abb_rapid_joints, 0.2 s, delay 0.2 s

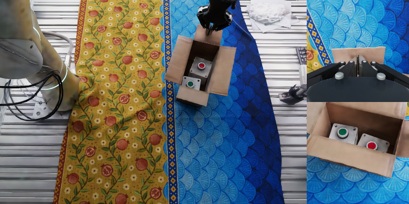R joints 18 -21 13 106 -8 34 -38, 556 179 165, -2 -1 -100, 96 -29 -1, 1. Camera 350 -368 826, 0 37 -93, 100 0 0
MoveAbsJ [17.5,-20.9,12.9,105.7,-7.5,33.8,-38.3], vmax, fine, tool0;
g_MoveTo 0.9;

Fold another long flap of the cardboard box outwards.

MoveAbsJ [17.1,-16.6,13.5,101.8,-6.2,26.7,-39.3], vmax, fine, tool0;
g_MoveTo 42.3;
